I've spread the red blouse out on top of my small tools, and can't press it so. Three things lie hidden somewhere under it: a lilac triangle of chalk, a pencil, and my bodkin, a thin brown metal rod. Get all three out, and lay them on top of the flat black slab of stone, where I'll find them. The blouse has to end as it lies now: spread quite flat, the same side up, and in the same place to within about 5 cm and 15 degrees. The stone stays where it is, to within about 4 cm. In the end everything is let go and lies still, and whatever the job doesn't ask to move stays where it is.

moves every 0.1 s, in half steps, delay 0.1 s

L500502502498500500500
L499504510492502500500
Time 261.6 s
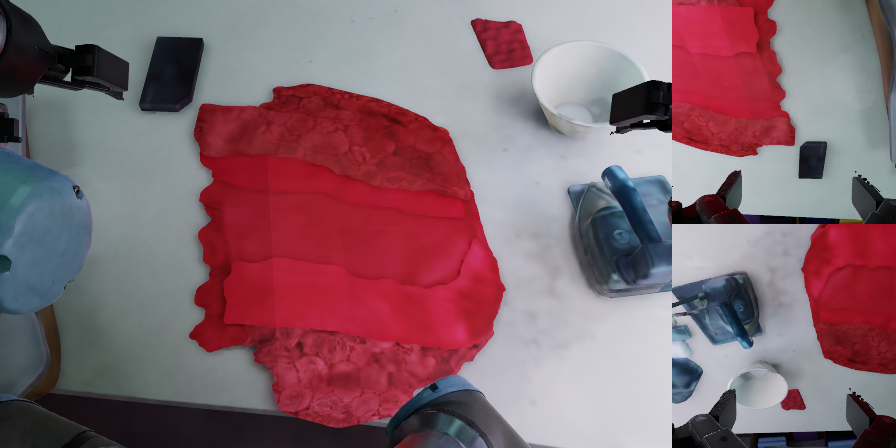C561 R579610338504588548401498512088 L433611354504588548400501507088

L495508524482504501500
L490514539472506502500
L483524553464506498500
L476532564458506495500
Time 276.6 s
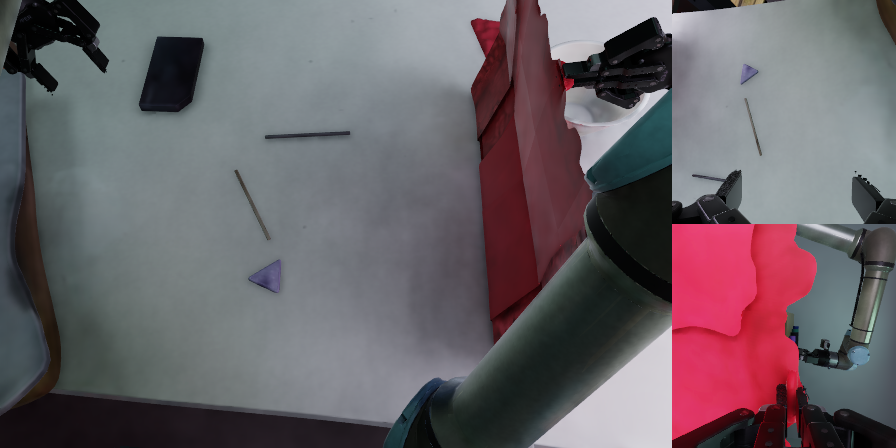C561 R568629373401517501483401499009 L414658395536591480407535489088

L604610504496486530500
L610612495500482530500
L611610485504480530500
L607606476508480528500
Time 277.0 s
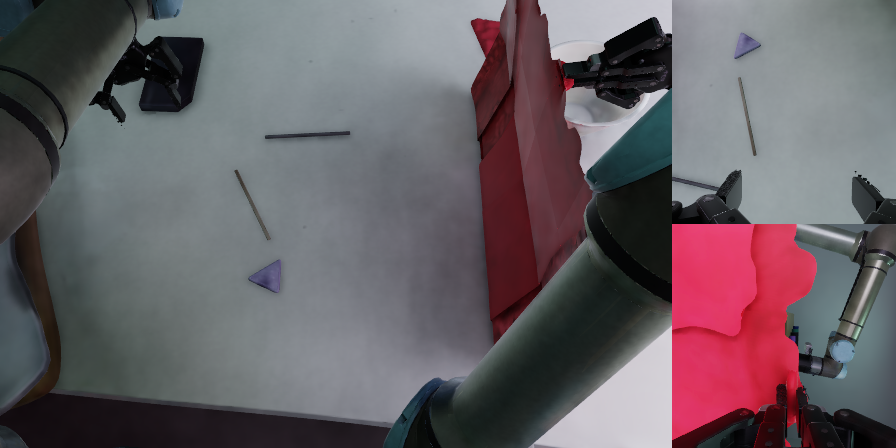C561 R568629373401517501483401499009 L431676395522596481404518481088

L600600468510480525500
L592592460511478523500
L584580457513478519500
L571568456515480515500
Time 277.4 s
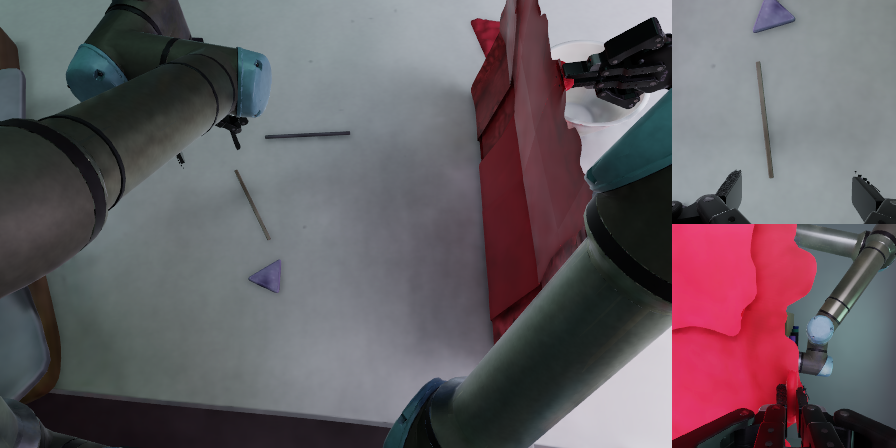C561 R568629373401517501483401499009 L451697388507599491406503466088

L558556460515484511500
L544544465513486509500
L530530472508490508500
L519518481504492504500
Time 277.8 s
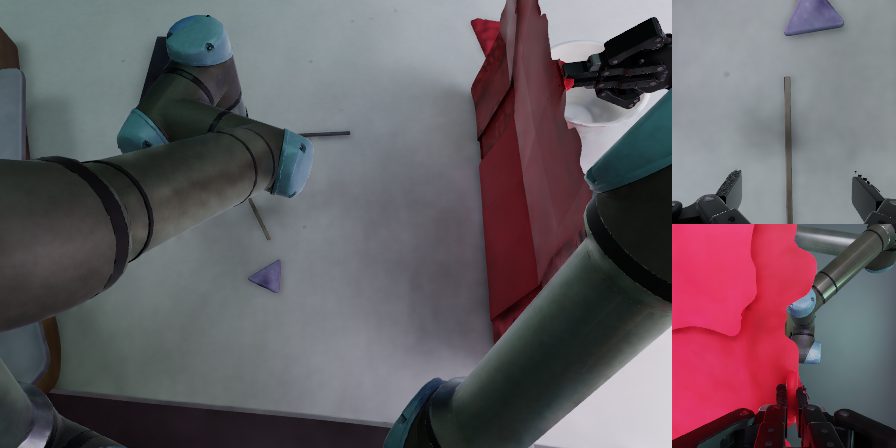C561 R568629373401517501483401499009 L460706381501600499409500458088

L508506494
hold
hold
hold
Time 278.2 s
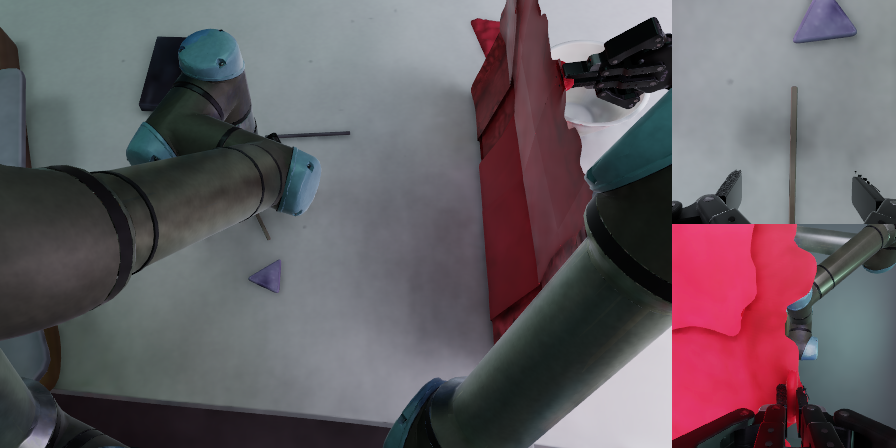C561 R568629373401517501483401499009 L461707380500600499410500456088

hold
L500502500502500500460
L500504500502500500460
L500506500500500500460
L500506500500502500460
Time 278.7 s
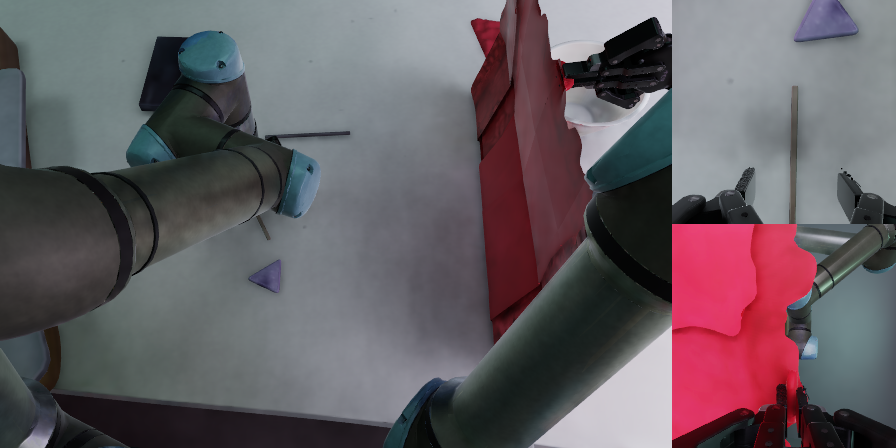C561 R568629373401517501483401499009 L461707380500600500410500456060

L500506500500502500465
L500506500500500500472
L500506500500500500488
L500506500
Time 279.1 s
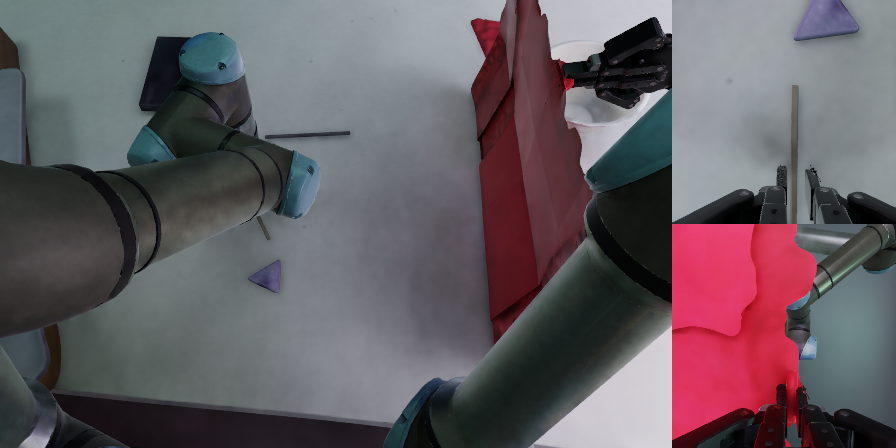C561 R568629373401517501483401499009 L461708380500600500410500457017

L500506502
L500508500
L500508500
L500506500
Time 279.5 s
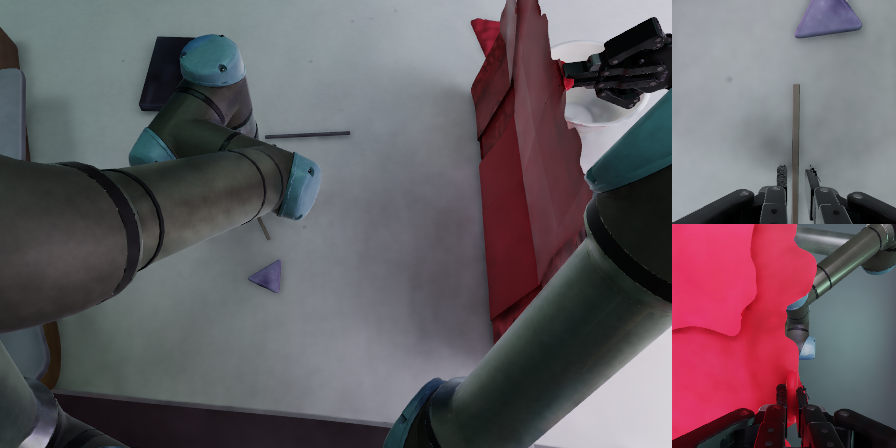C561 R568629373401517501483401499009 L462709381500600500410501457017

L500506498
L500506498
L500508498
L500508500
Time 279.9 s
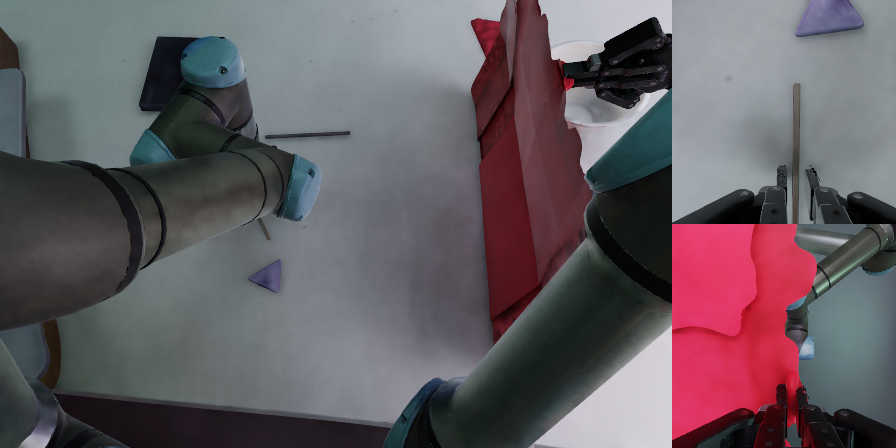C561 R568629373401517501483401499009 L462710381501600500410501457017

L500508500
L500506500
L500506500
L500506498
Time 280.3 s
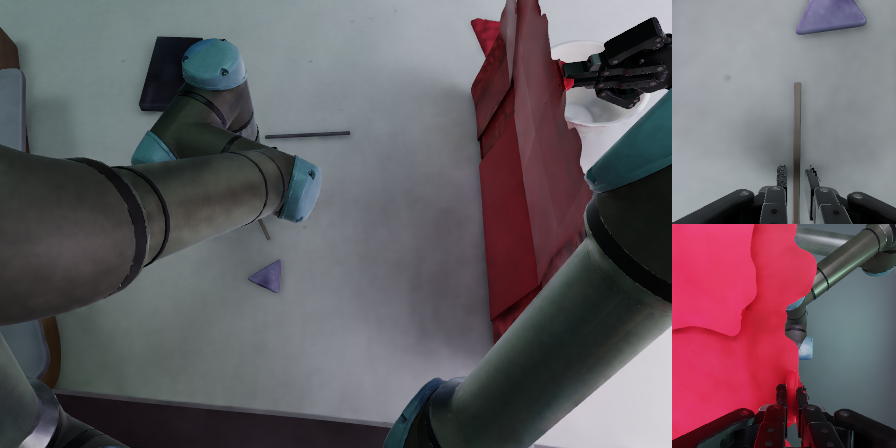C561 R568629373401517501483401499009 L462711381500600500410501457017

L500506498
L500506498
L500508500
L500508498
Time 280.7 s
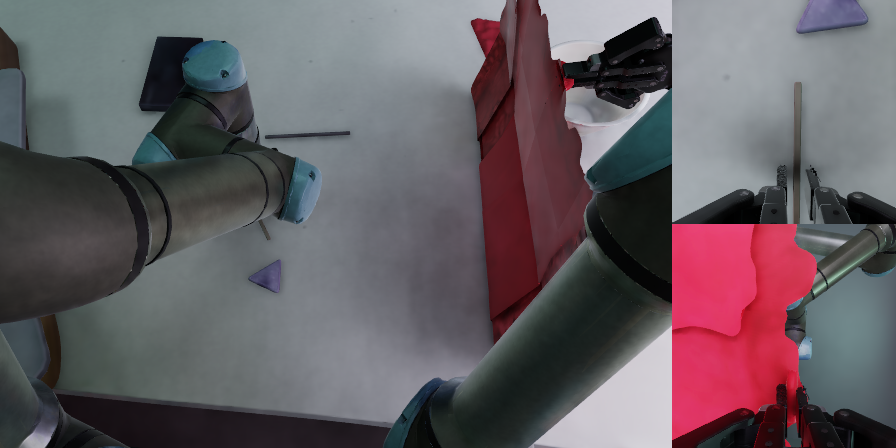C561 R568629373401517501483401499009 L462711381501600500410501457017

L500508498
L500506498
L500508500
L500506498
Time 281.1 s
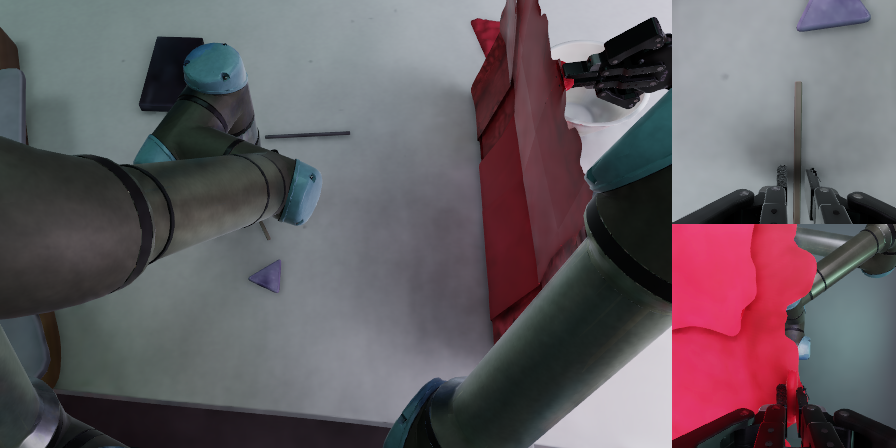C561 R568629373401517501483401499009 L462712381500600500410501457017

L500506498
L498504498
L500504500
L500504498
L500506498
L500506498
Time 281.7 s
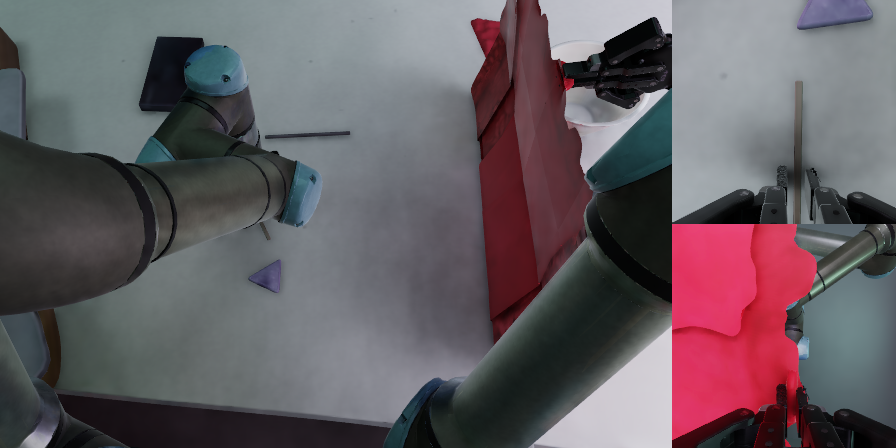C561 R568629373401517501483401499009 L462713381500600500410501457017

L500506500
L500504498
L500504498
L500504498
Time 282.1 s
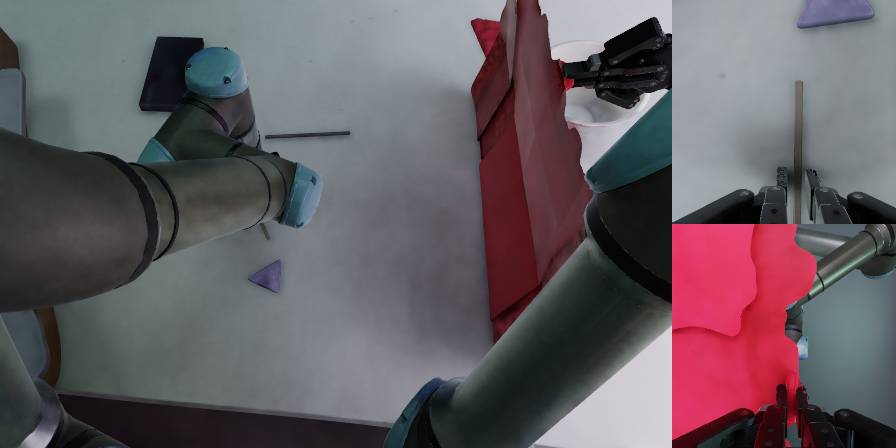C561 R568629373401517501483401499009 L462714381500600500410501457017

L500500500
hold
L500498500
hold
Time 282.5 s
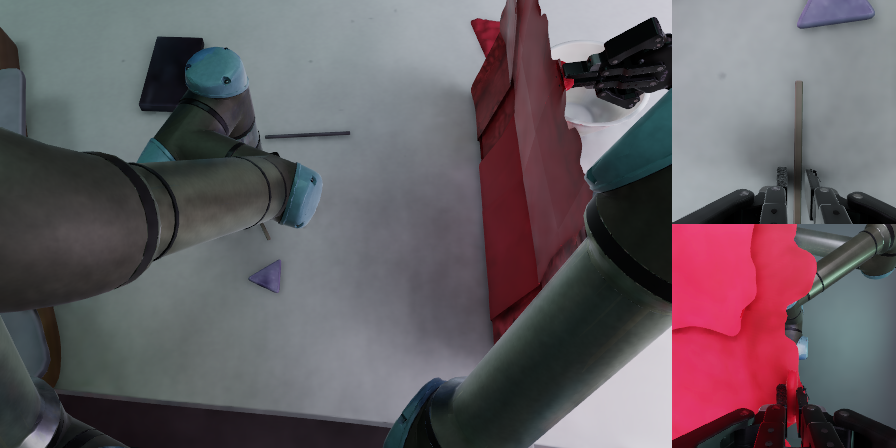C561 R568629373401517501483401499009 L462714381500600500410501457017

hold
hold
hold
L500500500
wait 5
L500502500
L500504500
hold
hold
hold
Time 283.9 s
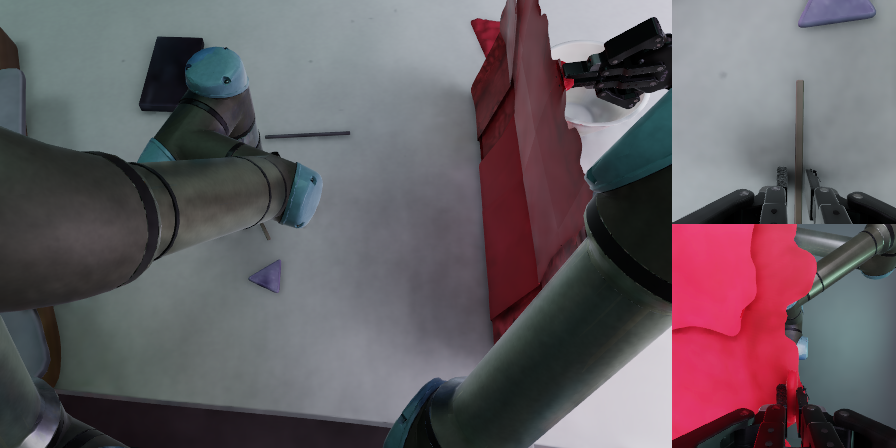C561 R568629373401517501483401499009 L462714381501600501410501457017

hold
L498502498500500500483
L498502498500500500483
L500502498500500500484
L500498498500500500495
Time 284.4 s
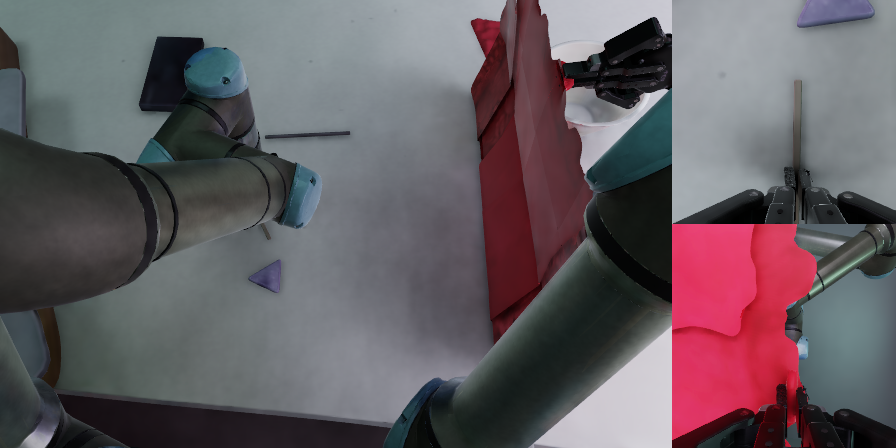C561 R568629373401517501483401499009 L462714381501600501410501457006

L500500498500500500495
L498496498500500500495
hold
hold
